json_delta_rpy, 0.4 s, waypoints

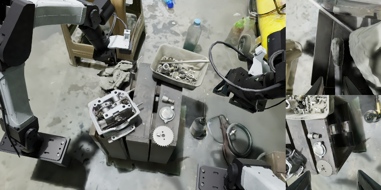R 196 -225 170, 22 39 -89, -18 -88 -43, 54. L 348 137 15, 0 -33 -94, -99 -15 5, 24. Camera -106 -61 701, 44 9 -90, 19 -98 0

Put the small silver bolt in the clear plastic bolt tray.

{"right": {"position": {"x": -3.1, "y": -5.1, "z": 2.2}, "rotation": {"roll": -1.3, "pitch": -0.1, "yaw": 0.0}}, "left": {"position": {"x": -4.2, "y": 1.1, "z": -7.1}, "rotation": {"roll": 1.3, "pitch": 0.5, "yaw": 0.0}, "grip": 0.00}}
